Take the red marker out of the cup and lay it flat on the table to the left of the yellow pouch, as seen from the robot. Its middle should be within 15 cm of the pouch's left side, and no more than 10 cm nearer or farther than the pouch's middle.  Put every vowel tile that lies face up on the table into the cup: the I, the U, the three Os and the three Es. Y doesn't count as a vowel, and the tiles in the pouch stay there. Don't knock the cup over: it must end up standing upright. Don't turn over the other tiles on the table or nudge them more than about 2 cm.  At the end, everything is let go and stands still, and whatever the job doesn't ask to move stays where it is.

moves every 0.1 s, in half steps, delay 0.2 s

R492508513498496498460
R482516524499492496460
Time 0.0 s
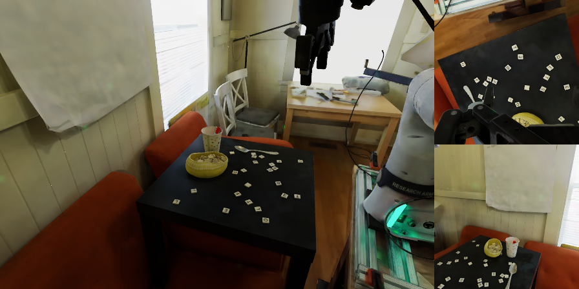C528 R553530385518597516440524424088e658467349

R469526544497484493460
R456534562495480491460
R448540575493476491463
R445542581494476489473
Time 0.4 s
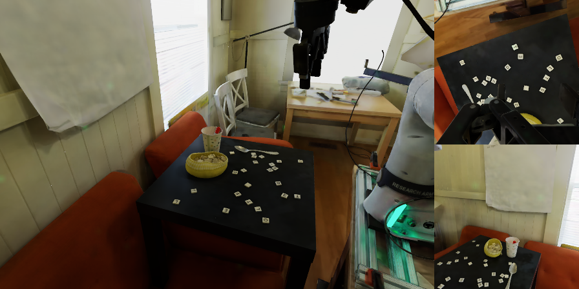C528 R551532387519597516443524421059e655465350

R443540580494474489484
R442536578494474489494
R438534578494474489500
R438534578494474489500
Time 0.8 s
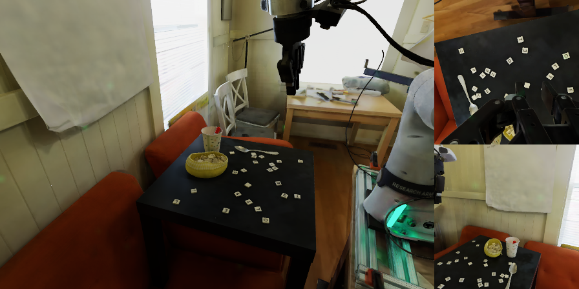C528 R546538395522596516452524416026e647460354

R437534580494472489500
R437534580494472489500
R437534580494474489500
R437534580493474491500
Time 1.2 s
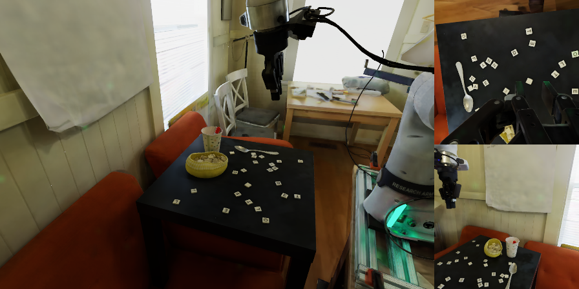C528 R539545405525596515464524410027e635456361

R437536582493474491500
R437536582495474491500
R437536582496472489500
R437536582496472489500
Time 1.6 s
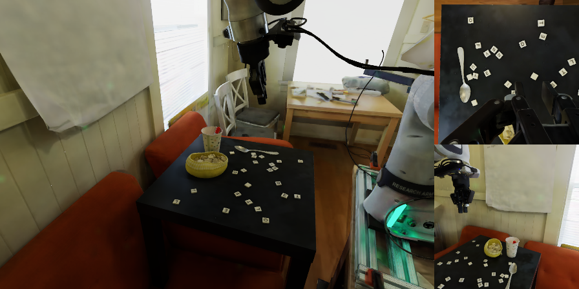C528 R531552416529595515478522405027e621454369

R435536581494472489500
R435538583493474491500
R435538583493474491500
R437538586495474491500
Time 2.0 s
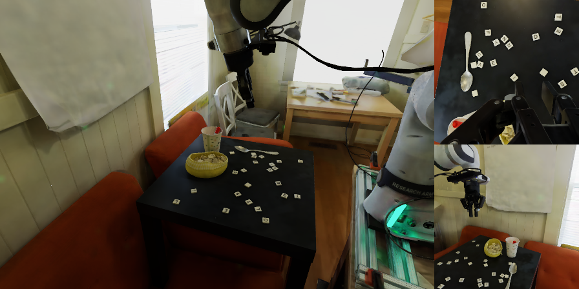C528 R523558426532593516492520402027e609455376

R437538584495474491500
R435538583495474491500
R435538583495472491500
R435538585495472491500
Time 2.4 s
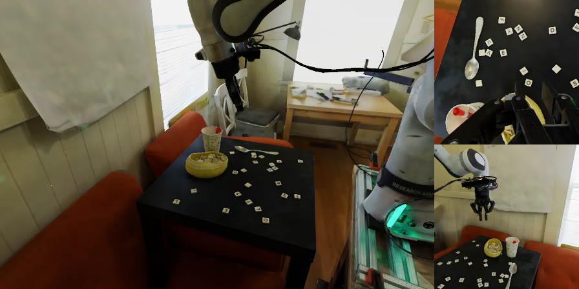C528 R516564436535592517504517402027e598459384

R435538585495472491500
R435538585496474489500
R437538586496474489500
R439538584494474489500
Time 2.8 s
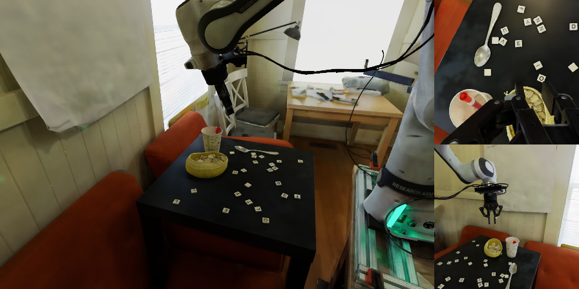C528 R509571446537591519517514402027e587464391

R441538582494474487500
R443538580494474487500
R448540579494476487500
R450542575496476487500
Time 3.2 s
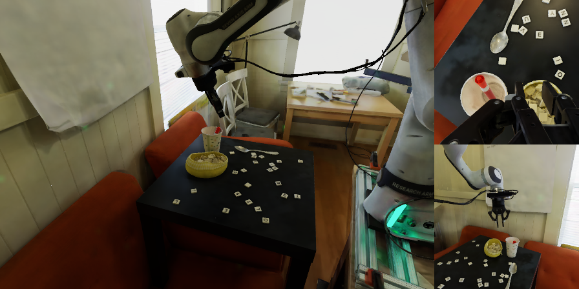C528 R501578457538590521530510405027e578472398

R463530559498482490500
R468528550498484490500
R473524543498484490500
R478522539498486490500
